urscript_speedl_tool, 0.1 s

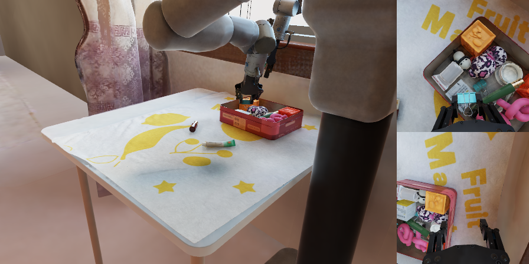R 257 241 1134, -26 96 -9, 59 23 77, 56. L 162 289 940, -3 85 53, 100 3 1, 30. Camera 384, 0 40 92, 100 0 0

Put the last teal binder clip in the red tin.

speedl(in_tool([0.000, 0.000, 0.000, 0.00, 0.00, 0.00]), a=5) # right
rq_move(56) # right
speedl(in_tool([0.037, 0.048, 0.022, 0.03, 0.15, -0.11]), a=5) # left
rq_move(187) # left
